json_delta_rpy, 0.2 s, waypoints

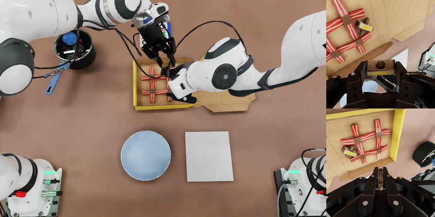R 369 7 171, 46 41 -79, -2 89 45, 12. L 413 11 179, -47 -42 -78, -15 -83 54, 52. Camera -108 16 1032, 36 1 -93, 0 -100 -1

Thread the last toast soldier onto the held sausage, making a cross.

{"right": {"position": {"x": 20.0, "y": 1.0, "z": 3.1}, "rotation": {"roll": -0.1, "pitch": -1.2, "yaw": -0.5}, "grip": 0.00}, "left": {"position": {"x": -8.2, "y": -0.1, "z": -1.0}, "rotation": {"roll": 0.4, "pitch": 1.1, "yaw": -0.4}, "grip": 0.13}}
